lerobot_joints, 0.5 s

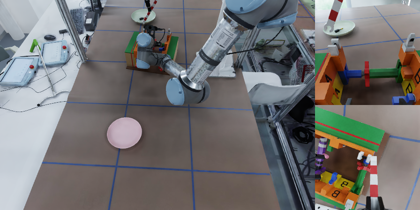R joints 56 -47 107 -127 138 30, 490 -211 309, -21 11 -97, 13 -98 -14, 14. L joints -38 -133 -71 -163 -133 4, 459 -21 165, -11 -75 -65, -99 16 -3, 76. Camera 377 1112 1026, 3 -58 -82, -100 -4 0
{"right_j1.pos": 56.0, "right_j2.pos": -47.2, "right_j3.pos": 106.9, "right_j4.pos": -126.5, "right_j5.pos": 137.9, "right_j6.pos": 30.2, "right_grip.pos": 16, "left_j1.pos": -38.2, "left_j2.pos": -133.5, "left_j3.pos": -71.2, "left_j4.pos": -162.8, "left_j5.pos": -133.0, "left_j6.pos": 3.8, "left_grip.pos": 86}

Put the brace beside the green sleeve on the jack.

{"right_j1.pos": 58.0, "right_j2.pos": -37.5, "right_j3.pos": 92.7, "right_j4.pos": -140.4, "right_j5.pos": 144.9, "right_j6.pos": 22.7, "right_grip.pos": 0, "left_j1.pos": -38.2, "left_j2.pos": -133.5, "left_j3.pos": -71.2, "left_j4.pos": -162.8, "left_j5.pos": -133.0, "left_j6.pos": 3.8, "left_grip.pos": 86}
